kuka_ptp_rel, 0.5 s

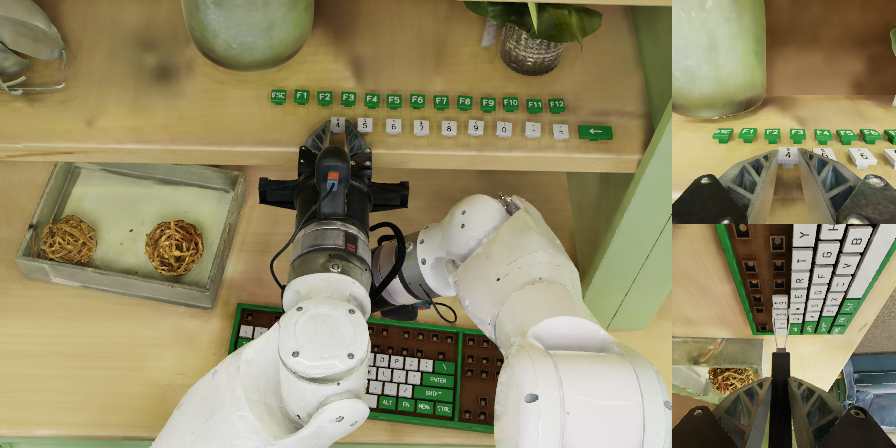R joints -163 87 95 -56 -52 20 -55, 566 20 116, 10 72 -68, -99 13 0, 15. L joints 41 -87 -44 -100 -58 42 69, 638 -33 366, 99 -4 -17, -4 -100 1, 14. Camera 9 -17 1196, 53 -1 -85, 0 -100 2

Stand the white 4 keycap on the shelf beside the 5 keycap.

R: GRIP(0.0)
L: PTP_REL {A1 -0.88, A2 0.84, A3 1.14, A4 0.09, A5 -1.22, A6 -1.38, A7 0.48}
L: GRIP(0.0)
